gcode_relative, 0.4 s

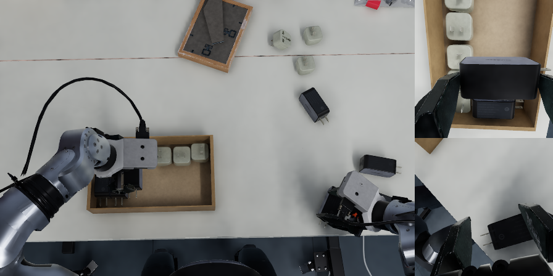R 196 -223 67, 31 64 -70, 83 -54 -13, 50. L 262 149 105, 2 -29 -96, -100 -2 -1, 66. Camera 54 11 917, 31 -1 -95, -2 -100 0

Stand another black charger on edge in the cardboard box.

T1 G91 G1 X-4.2 Y-13.8 Z-2.7 A-2.9 B-1.2 C2.3 S50.1
T2 G91 G1 X-2.1 Y1.6 Z-6.0 A0.7 B0.2 C-0.3 S55.2
